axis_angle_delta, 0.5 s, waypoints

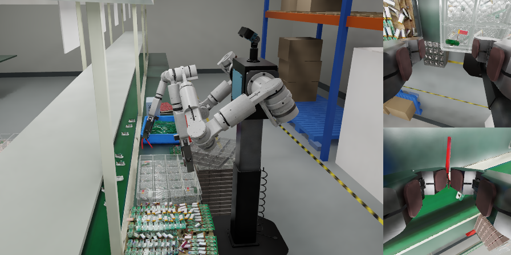R 611 -379 99, 35 33 -88, 14 91 40, 16. L 379 311 213, -16 23 -96, 1 -97 -24, 101. Camera 518 1776 955, -10 -93 -34, -99 10 0

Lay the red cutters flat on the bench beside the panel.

right position: -5.7 10.1 -6.7; rotation: 0.85 0.15 -0.50 31.9; gripper: 1.5
left position: 0.0 0.0 0.0; rotation: -0.35 -0.05 -0.93 0.1; gripper: 10.1
